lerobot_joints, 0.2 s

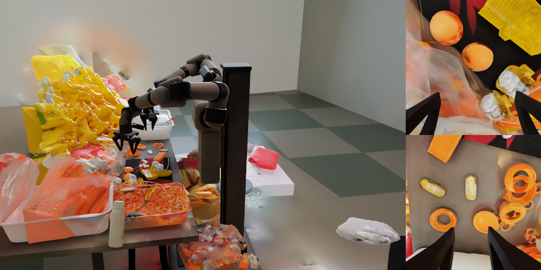R joints -109 85 -104 -130 7 19 -70, 321 -235 142, 1 0 -100, 97 23 1, 33. L joints -101 43 -91 -110 13 16 -68, 421 57 140, 1 0 -100, -79 62 0, 75. Torso joints 443. Base. Camera 279 1784 833, -12 -93 -34, -99 12 0
{"right_j1.pos": -108.7, "right_j2.pos": 84.8, "right_j3.pos": -103.8, "right_j4.pos": -129.7, "right_j5.pos": 7.0, "right_j6.pos": 19.2, "right_j7.pos": -69.8, "right_grip.pos": 37, "left_j1.pos": -101.1, "left_j2.pos": 43.1, "left_j3.pos": -90.8, "left_j4.pos": -110.1, "left_j5.pos": 13.5, "left_j6.pos": 16.1, "left_j7.pos": -67.5, "left_grip.pos": 84, "t1.pos": 443.3, "forward.pos": 0.0, "left.pos": 0.0, "turn_left.pos": 0.0}

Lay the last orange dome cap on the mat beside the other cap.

{"right_j1.pos": -108.7, "right_j2.pos": 84.8, "right_j3.pos": -103.8, "right_j4.pos": -129.7, "right_j5.pos": 7.0, "right_j6.pos": 19.2, "right_j7.pos": -69.8, "right_grip.pos": 38, "left_j1.pos": -100.5, "left_j2.pos": 43.4, "left_j3.pos": -90.2, "left_j4.pos": -110.6, "left_j5.pos": 13.2, "left_j6.pos": 16.4, "left_j7.pos": -67.8, "left_grip.pos": 85, "t1.pos": 443.3, "forward.pos": 0.0, "left.pos": 0.0, "turn_left.pos": 0.0}
